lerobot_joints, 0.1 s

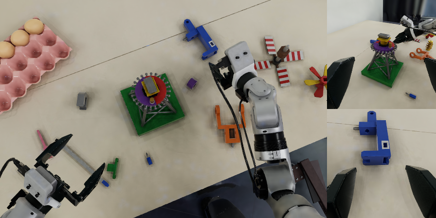R joints -44 -12 -21 17 -13 44 27, 427 -202 48, 85 14 -52, 18 -98 3, 56. L joints -13 52 16 -10 -50 19 -57, 283 161 194, 51 -86 -5, -86 -51 0, 81. Camera 141 53 829, 26 -9 -96, -33 -94 0
{"right_j1.pos": -44.0, "right_j2.pos": -12.4, "right_j3.pos": -20.8, "right_j4.pos": 16.5, "right_j5.pos": -13.0, "right_j6.pos": 43.5, "right_j7.pos": 27.2, "right_grip.pos": 69, "left_j1.pos": -13.1, "left_j2.pos": 52.4, "left_j3.pos": 16.0, "left_j4.pos": -10.4, "left_j5.pos": -49.7, "left_j6.pos": 18.6, "left_j7.pos": -56.7, "left_grip.pos": 100}

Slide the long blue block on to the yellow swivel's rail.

{"right_j1.pos": -45.9, "right_j2.pos": -12.4, "right_j3.pos": -21.4, "right_j4.pos": 22.1, "right_j5.pos": -12.5, "right_j6.pos": 39.4, "right_j7.pos": 26.1, "right_grip.pos": 69, "left_j1.pos": -13.1, "left_j2.pos": 52.4, "left_j3.pos": 16.0, "left_j4.pos": -10.4, "left_j5.pos": -49.7, "left_j6.pos": 18.6, "left_j7.pos": -56.7, "left_grip.pos": 100}
